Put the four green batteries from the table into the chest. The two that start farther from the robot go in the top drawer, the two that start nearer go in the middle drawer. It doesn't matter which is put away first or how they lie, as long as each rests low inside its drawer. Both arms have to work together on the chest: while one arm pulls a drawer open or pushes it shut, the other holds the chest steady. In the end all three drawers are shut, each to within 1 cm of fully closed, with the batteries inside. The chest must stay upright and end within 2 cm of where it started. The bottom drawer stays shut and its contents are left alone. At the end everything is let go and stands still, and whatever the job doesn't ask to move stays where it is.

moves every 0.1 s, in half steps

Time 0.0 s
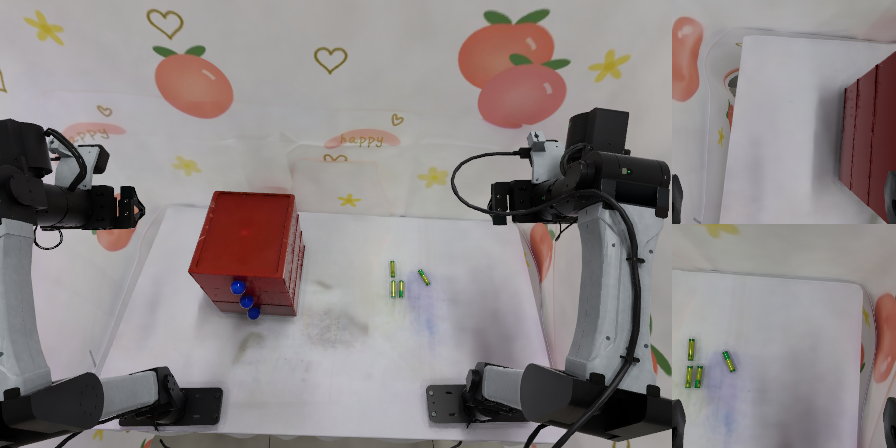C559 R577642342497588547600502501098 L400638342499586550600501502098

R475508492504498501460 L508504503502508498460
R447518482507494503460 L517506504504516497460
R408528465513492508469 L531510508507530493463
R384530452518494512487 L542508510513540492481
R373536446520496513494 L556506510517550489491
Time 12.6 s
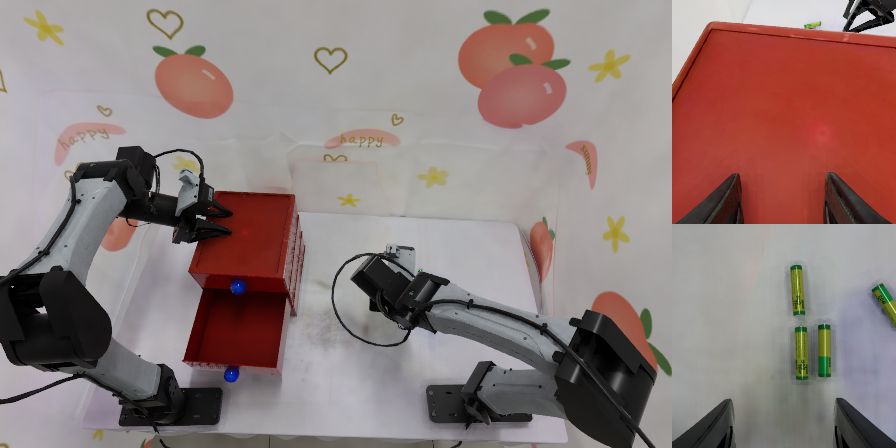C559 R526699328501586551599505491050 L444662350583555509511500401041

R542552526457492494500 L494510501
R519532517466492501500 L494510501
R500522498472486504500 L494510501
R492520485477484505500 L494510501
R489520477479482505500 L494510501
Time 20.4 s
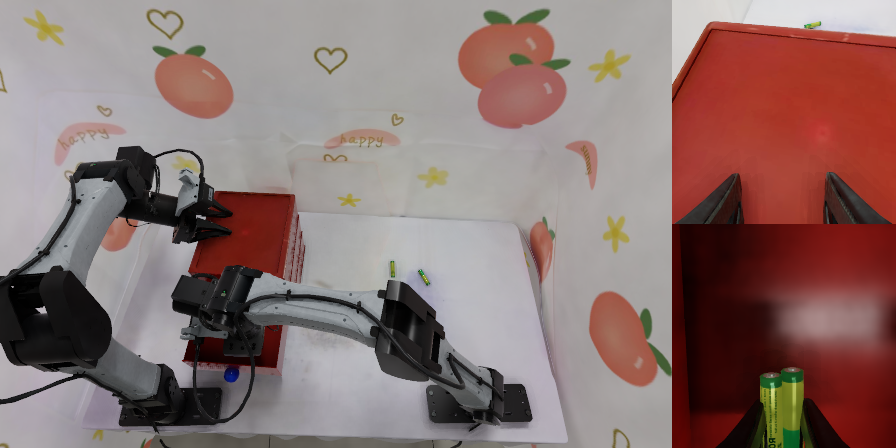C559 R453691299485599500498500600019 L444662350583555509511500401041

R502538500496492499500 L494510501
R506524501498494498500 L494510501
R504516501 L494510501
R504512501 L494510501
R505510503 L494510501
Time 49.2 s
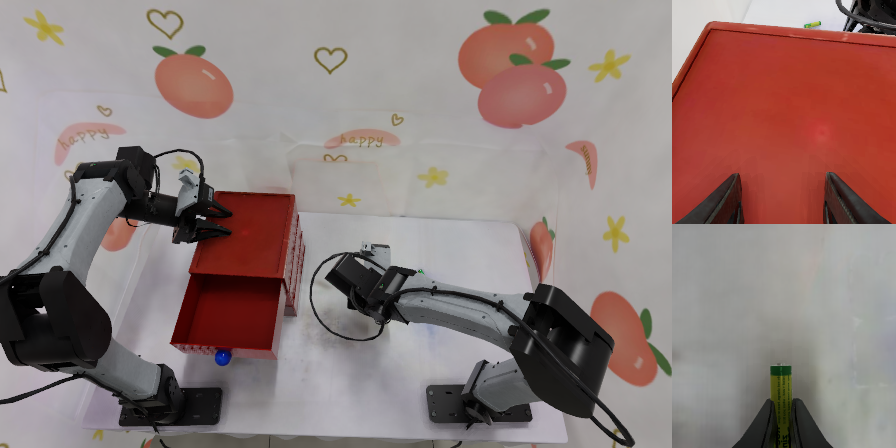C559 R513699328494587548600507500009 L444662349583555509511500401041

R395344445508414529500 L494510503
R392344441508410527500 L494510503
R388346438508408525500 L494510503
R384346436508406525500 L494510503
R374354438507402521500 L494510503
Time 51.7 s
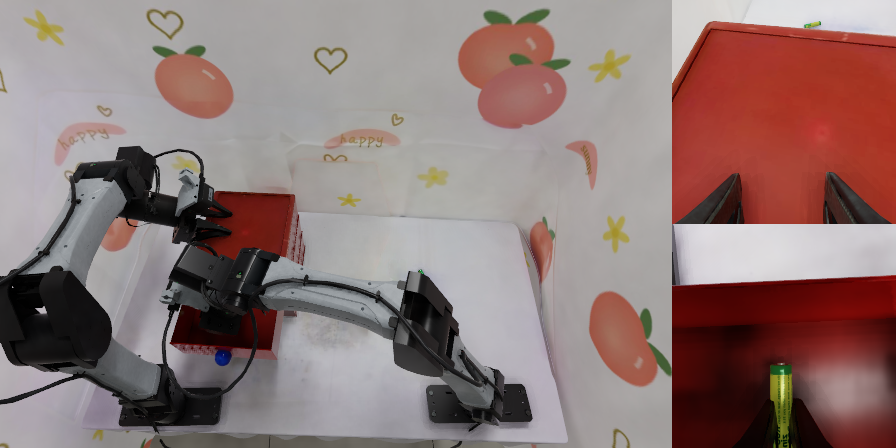C559 R438679307452588504512501599009 L444662349583555509511500401041

L494510503
L494510503
R500494500500502502519 L494510503
R500490500500502502519 L494510503
R508458499498502500511 L494510503
R514426498 L494510503
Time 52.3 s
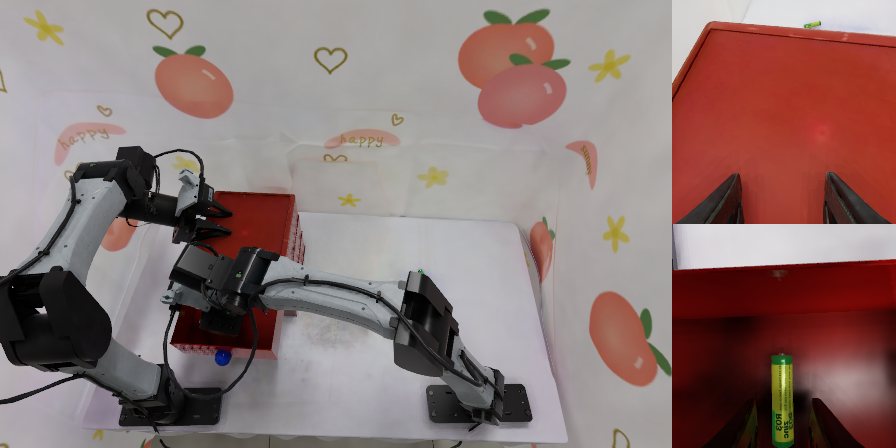C559 R440677306455589504512502599027 L444662349583555509511500401041

R533394503497504508500 L494510503
R550382509494506517500 L494510503
R600392510488512516500 L494510503
R636388519487518522500 L494510503
R659412521487522522500 L494510503
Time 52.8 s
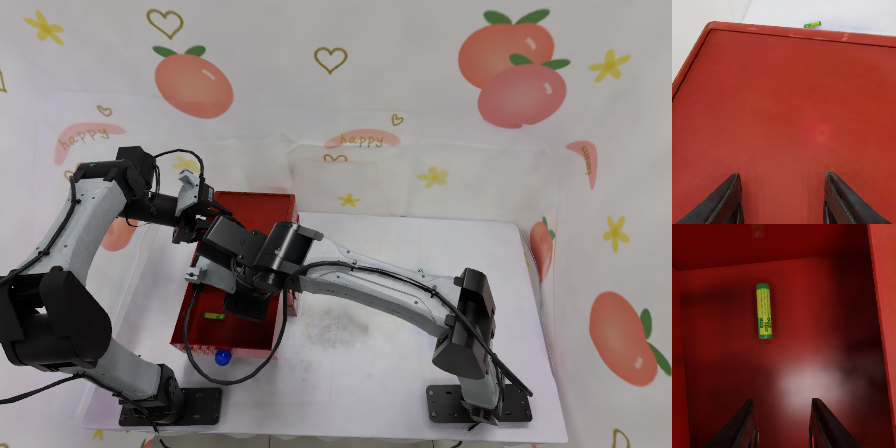C559 R453664308453588504516504599027 L444662349583555509511500401041

R659442521488522518500 L494510503
R657488522493522509500 L494510503
R651518524499522504500 L494510503
R643544528506522499500 L494510503
R638556530510522497500 L494510503
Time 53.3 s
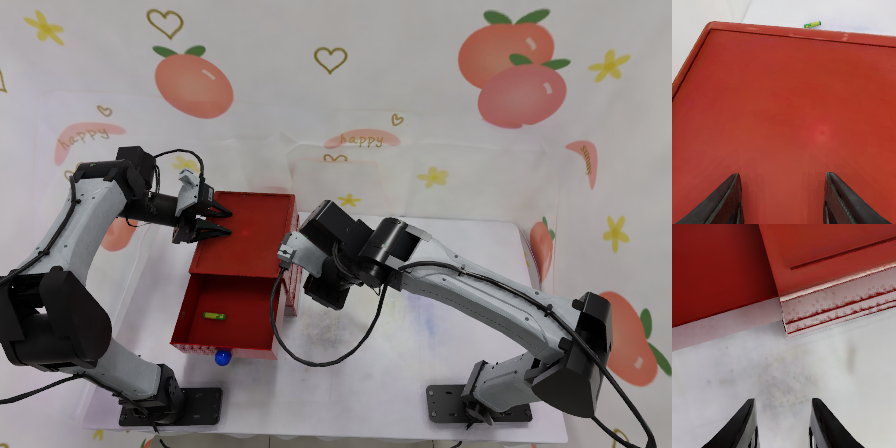C559 R485664315450586512533506594027 L444662349583555509511500401041

R634566535513526494500 L494510503
R635574541513530492500 L494510503
R634576545511536492500 L494510503
R634578545509540495500 L494510503
R632578545508544497500 L494510503
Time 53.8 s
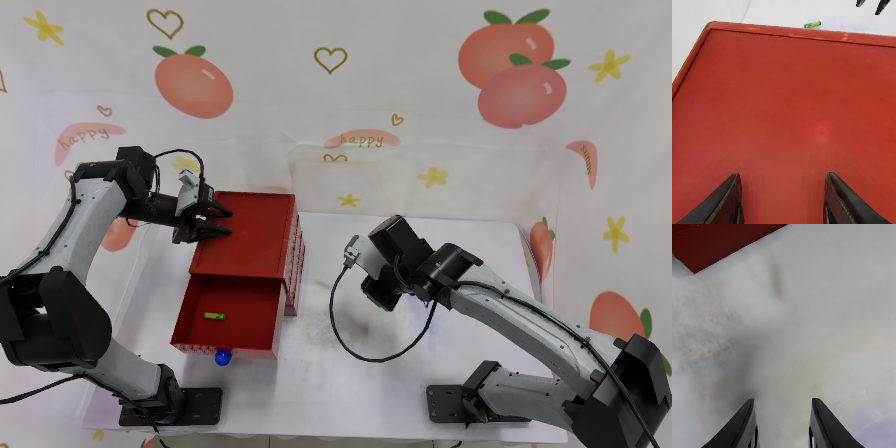C559 R512682324459587527554499584027 L444662349583555509511500401041

R632578543504548497500 L494510503
R630578544500552500500 L494510503
R629578542498554502500 L494510503
R612568536499550504500 L494510503
R595560529497544505500 L494510503
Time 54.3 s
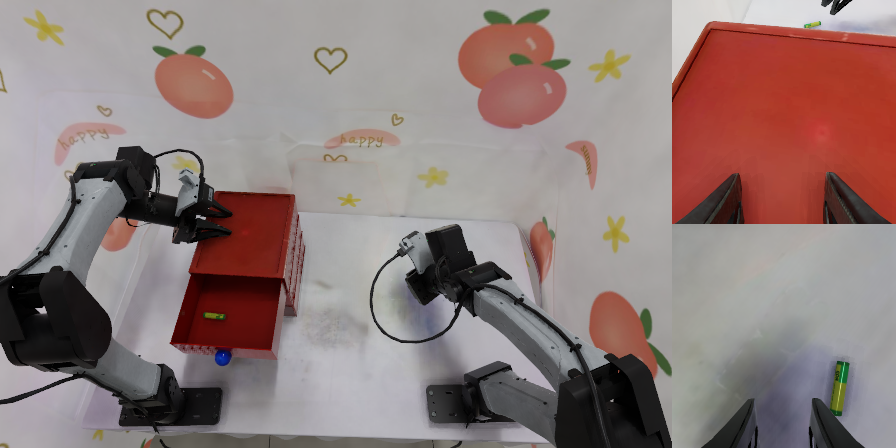C559 R541701336475587543584497555027 L444662349583555509511500401041

R572550520495536505500 L494510503
R558544512493530507500 L494510503
R533524503495520507500 L494510503
R514510498497512507500 L494510503
R499502496499506506500 L494510503
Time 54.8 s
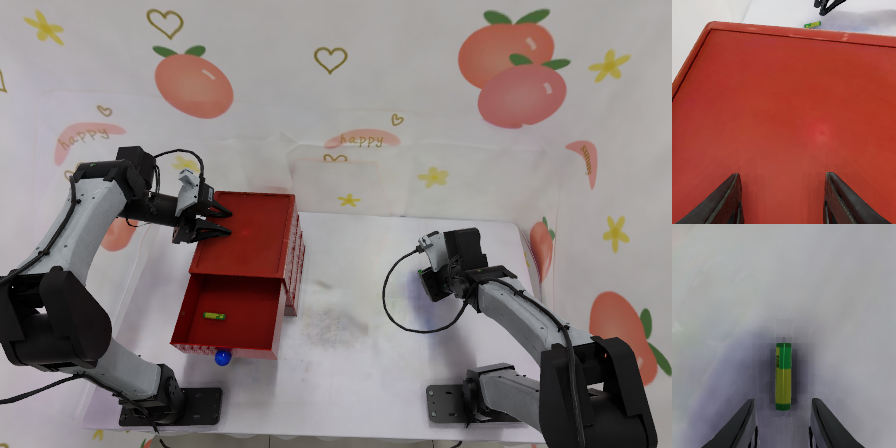C559 R550707338481588544590498543027 L444662349583555509511500401041

R499500496499506506500 L494510503
R499500496497504507500 L494510503
R499500496499504506500 L494510503
R499500496499504506500 L494510503
L494510503
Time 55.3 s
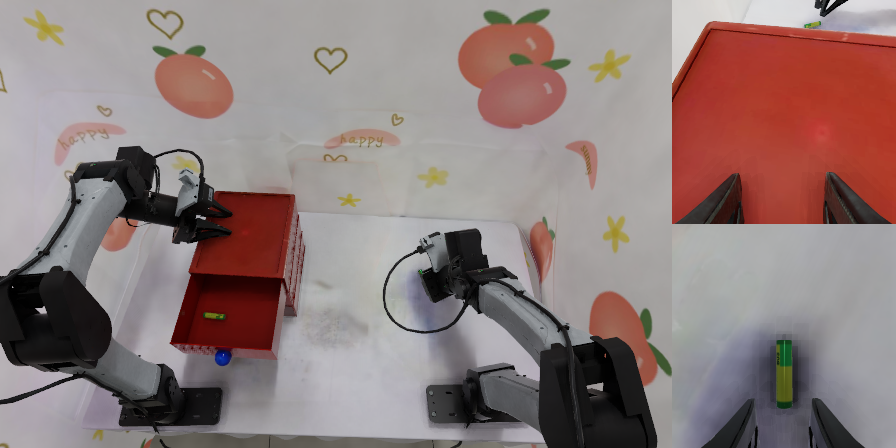C559 R550708338480588544591499541027 L444662349583555509511500401041

R498496500 L494510503
R498496502 L494510503
R500496502 L494510503
R500496502 L494510503
L494510503
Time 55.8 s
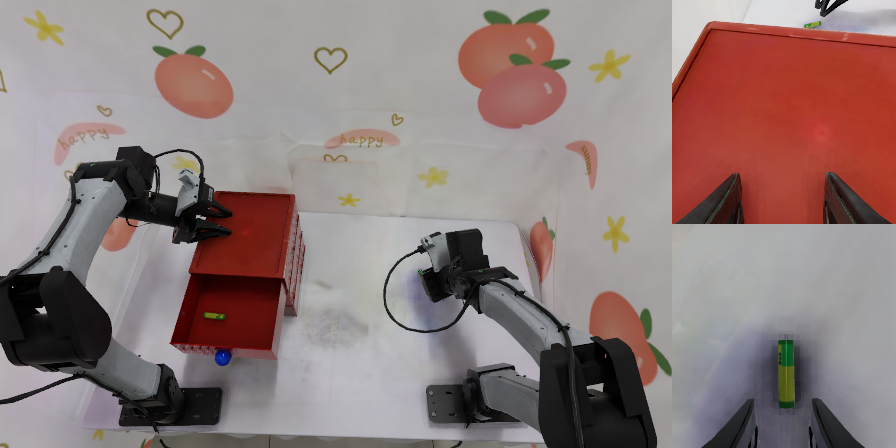C559 R550708338479587544591501541027 L444662349583555509511500401041

L494510503
L494510503
L494510503
L494510503
R499514506 L494510503
R496528513 L494510503
R496542511 L494510503
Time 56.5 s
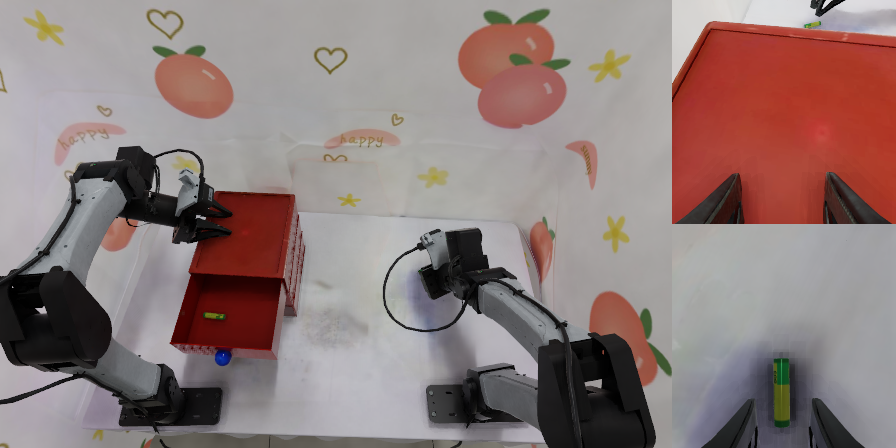C559 R550708341479585548591500541027 L444662349583555509511500401041

R494552503492498497500 L494510503
R496546501492498497500 L494510503
R496542501492500497500 L494510503
R497530496494500499500 L494510503
R497522494 L494510503
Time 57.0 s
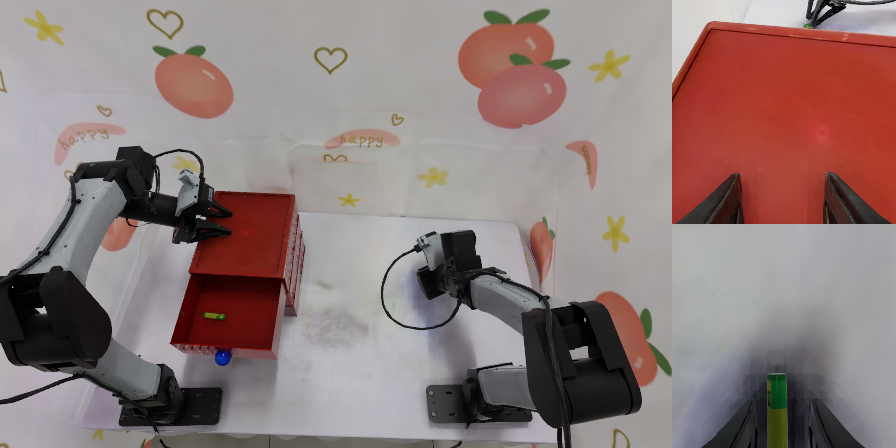C559 R550714342479586546591501540027 L444662349583555509511500401041

R497514492 L494510503
R497512494 L494510503
R497512494 L494510503
R497514494 L494510503
R497510494 L494510503
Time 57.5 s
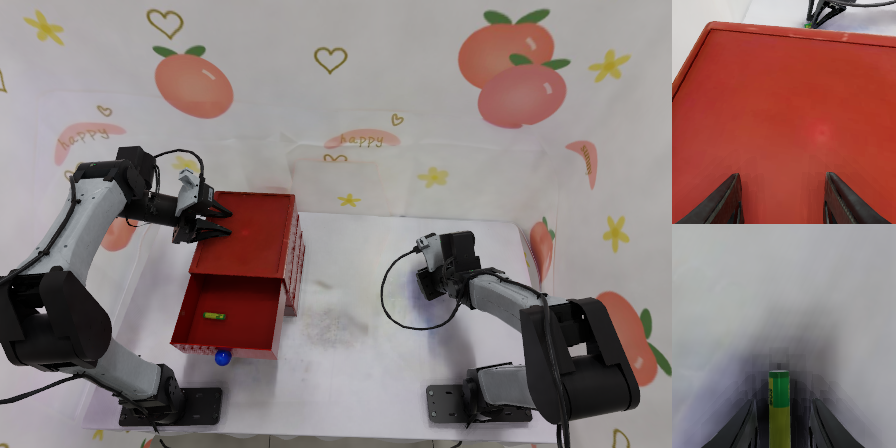C559 R549716342479587545591501540027 L444662349583555509511500401041

R499506496 L494510503
L494510503
L494510503
L494510503
R500500500500500498479 L494510503
R500500500500500498479 L494510503
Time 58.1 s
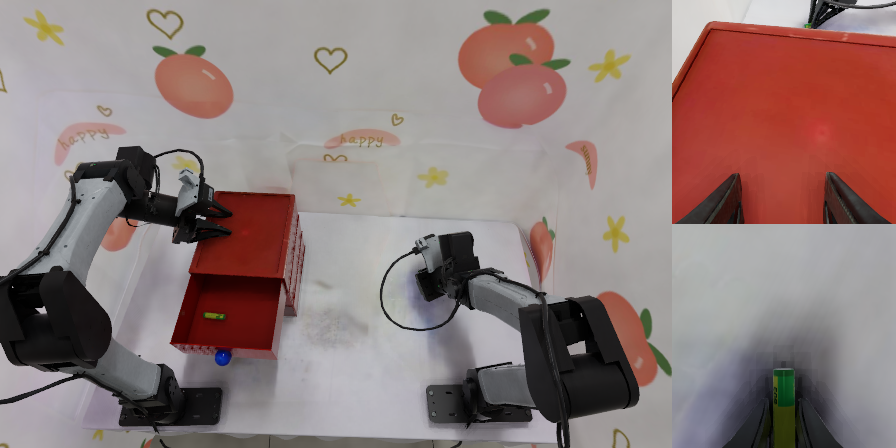C559 R549716341479587544591502541015 L444662349583555509511500401041

R502500502500500498492 L494510503
L494510503
L494510503
L494510503
L494510503
L494510503
L494510503
L494510503
L494510503
L494510503
L494510503
L494510503
R492472497500496498500 L494510503
R483446494498492498500 L494510503
R451416485497480494500 L494510503
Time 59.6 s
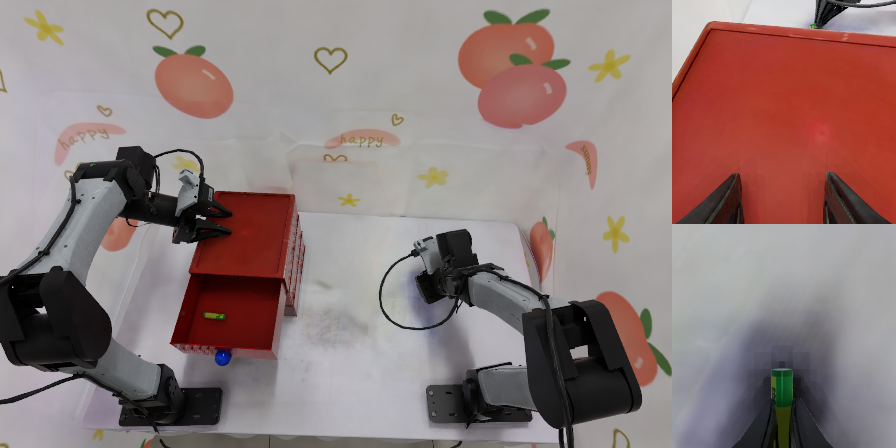C559 R549716338480591537591503542009 L444662349583555509511500401041

R420388491503468493500 L494510503
R395374489505460495500 L494510503
R388374480503458495500 L494510503
R383376475502460498500 L494510503
R379378473500460500500 L494510503
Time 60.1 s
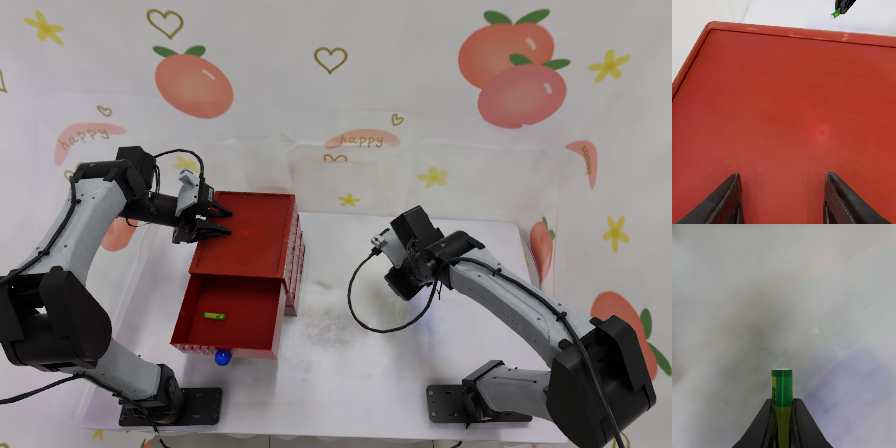C559 R527691329477595522571501570009 L444662349583555509511500401041

R377386472498462502500 L494510503
R376394468499462504500 L494510503
R372396466499464510500 L494510503
R369396464498464514500 L494510503
R367398463499464518500 L494510503
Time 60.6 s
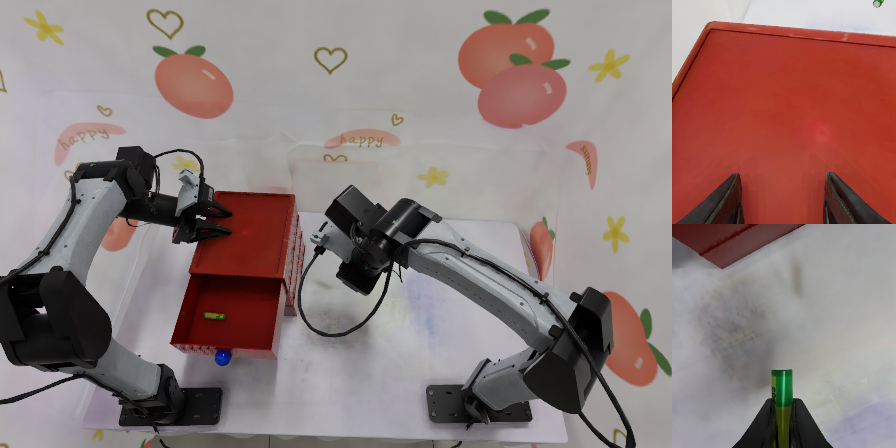C559 R502670323472595513548502588009 L444662349583555509511500401041

R362400457497462523500 L494510503
R355412450497460523500 L494510503
R351422447497458523500 L494510503
R352456441498458516500 L494510503
R356484438502460512500 L494510503
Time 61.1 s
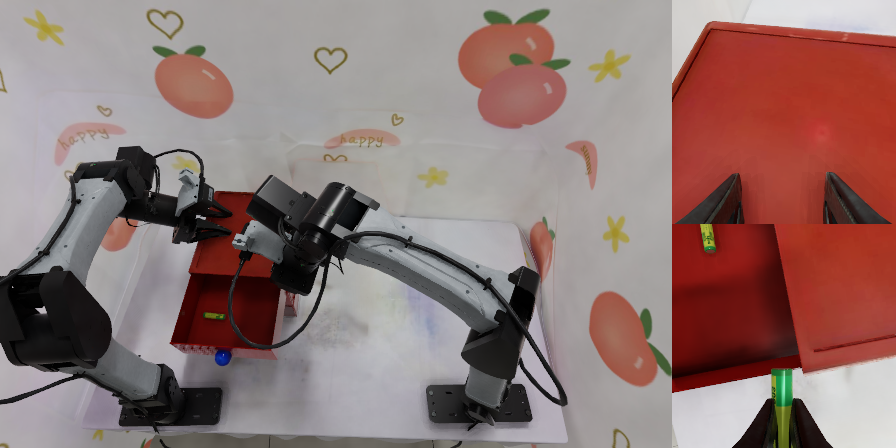C559 R475656316461592505526505596009 L444662349583555509511500401041

R374534438502466500500 L494510503
R390568441505472491500 L494510503
R423590459504482489500 L494510503
R446592476507490493500 L494510503
R475572492506496497500 L494510503
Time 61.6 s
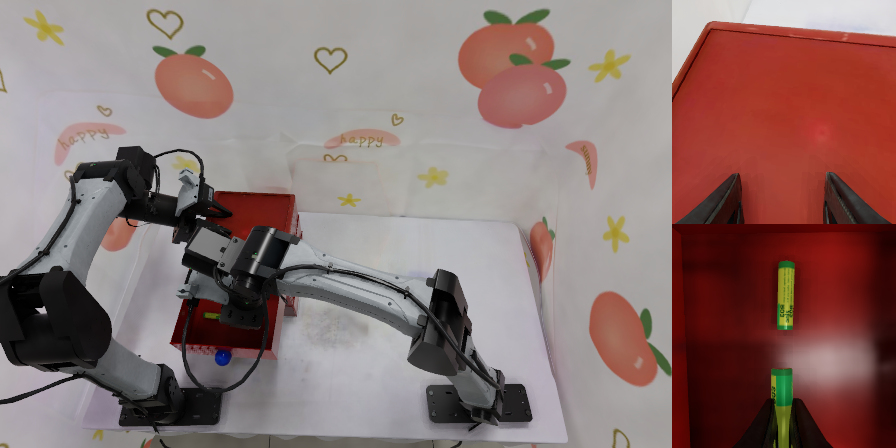C559 R452669305464593500508503600009 L444662349583555509511500401041

R493566495 L494510503
R499544496 L494510503
R503524493 L494510503
R499508492 L494510503
R499508492 L494510503
R499508492 L494510503
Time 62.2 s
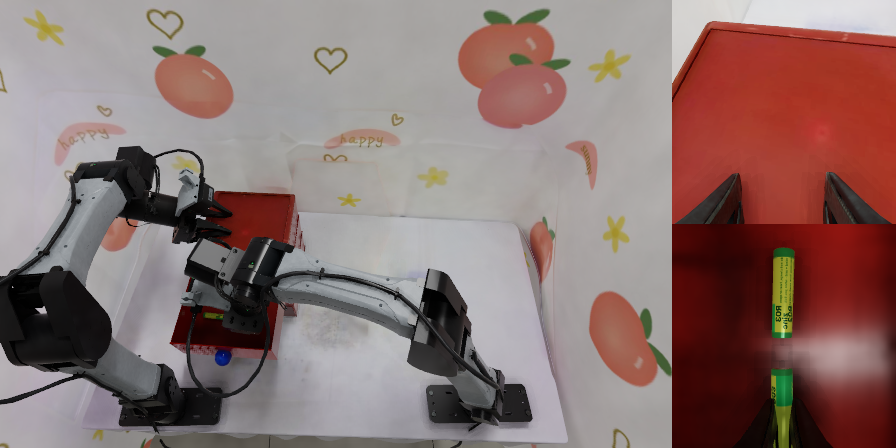C559 R452677305466594501508502600009 L444662349583555509511500401041

R499508492 L494510503
R501504494 L494510503
L494510503
L494510503
R500496500 L494510503
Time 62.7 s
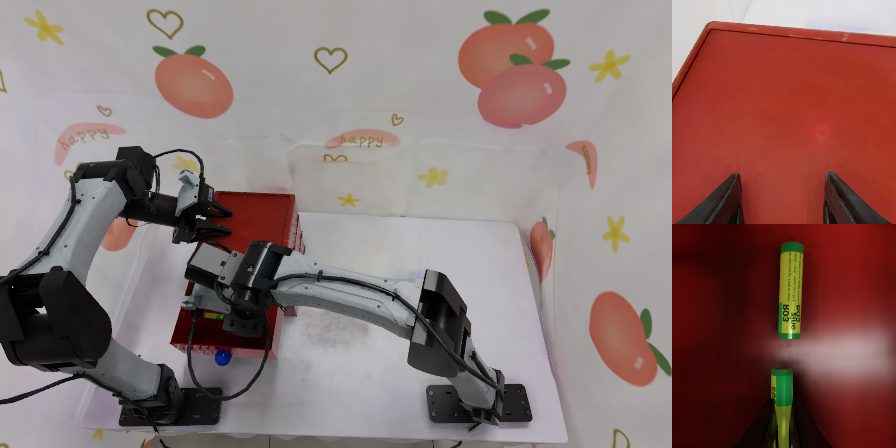C559 R452678305466594501507502600009 L444662349583555509511500401041

R500496498 L494510503
R500496498 L494510503
R502496500 L494510503
R502494498 L494510503
R502496500 L494510503
R502496500 L494510503
R502496500 L494510503
R502496500 L494510503
R502496500 L494510503
R502496500 L494510503
R500496500 L494510503
R500496500 L494510503
L494510503
L494510503
R500496500 L494510503
R500490500500500500519 L494510503
R500486500500500500519 L494510503
R502450500501500504511 L494510503
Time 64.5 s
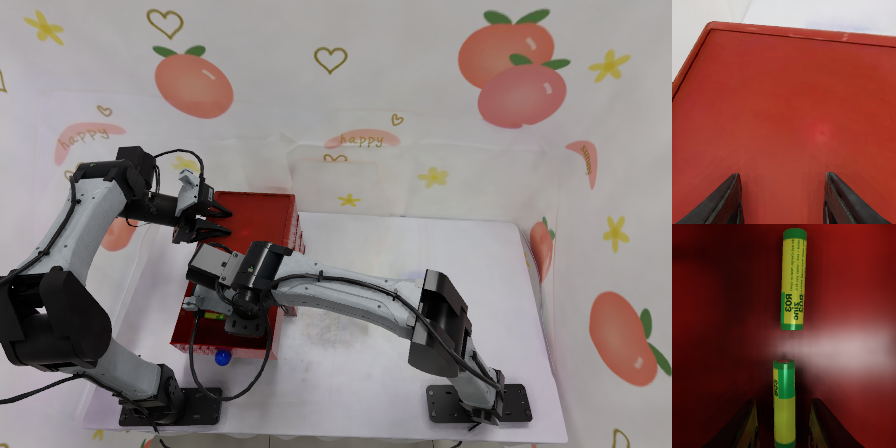C559 R453678304468595500507503600027 L444662349583555509511500401041

R500416502503502510500 L494510503
R505400503506508525500 L494510503
R514404502508514539500 L494510503
R535424491508530555500 L494510503
R552448480505542562500 L494510503
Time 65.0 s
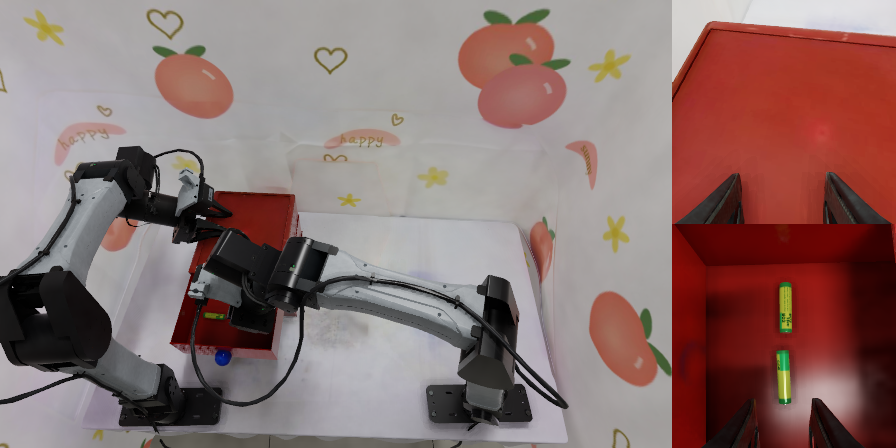C559 R455662304448585507511499599027 L444662349583555509511500401041

R550472452501562550500 L494510503
R537482434500578540500 L494510503
R508494418499598520500 L494510503
R493500422497614507500 L494510503
R478514449501624504500 L494510503
